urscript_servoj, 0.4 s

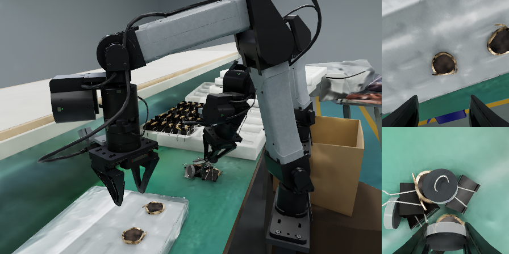R joints 63 112 76 -47 25 95, 234 74 52, 42 -11 -90, -52 -84 -14, 33. L joints 37 107 91 -75 0 57, 276 441 131, -1 0 -100, -34 -94 0, 50. Camera 1 836 411, 34 -88 -32, -93 -36 -1
servoj([1.0963, 1.9551, 1.3185, -0.8245, 0.4367, 1.6642]) # right
rq_move(169) # right
servoj([0.6491, 1.8666, 1.5878, -1.3022, -0.0083, 0.9984]) # left
rq_move(125) # left

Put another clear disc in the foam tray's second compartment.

servoj([1.0893, 1.8817, 1.4033, -0.9635, 0.4400, 1.6940]) # right
rq_move(181) # right
rq_move(128) # left
